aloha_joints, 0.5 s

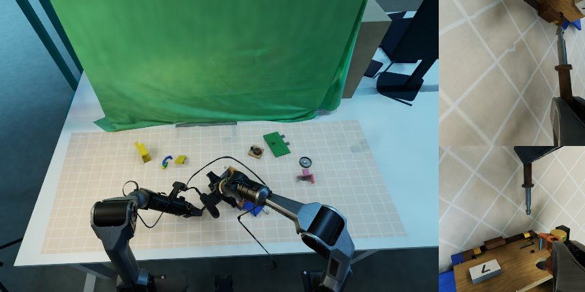R joints 51 108 -82 -5 44 -78, 299 54 120, 31 29 -90, 68 60 43, 6. L joints -2 106 -40 -70 60 88, 254 123 42, -2 -81 -59, -50 -50 71, 8. Camera -112 33 1027, 56 0 -83, -2 -100 -2
[-0.039, 1.852, -0.703, -1.216, 1.048, 1.532, 0.08, 0.895, 1.877, -1.430, -0.091, 0.763, -1.358, 0.06]

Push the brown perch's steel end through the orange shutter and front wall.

[-0.039, 1.852, -0.703, -1.216, 1.050, 1.532, 0.00, 0.887, 1.931, -1.386, -0.069, 0.679, -1.440, 0.00]
